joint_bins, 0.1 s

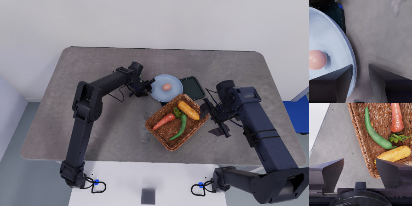R joints 8 72 68 -79 -12 72, 211 -235 179, 7 24 -97, 88 44 17, 60. L joints -26 136 107 -38 22 -47, 465 16 28, 16 -50 -85, -26 81 -53, 24. Camera -112 -18 858, 53 0 -85, 3 -100 1

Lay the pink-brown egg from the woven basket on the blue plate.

128 128 128 128 128 128 173 128 128 128 128 128 128 69
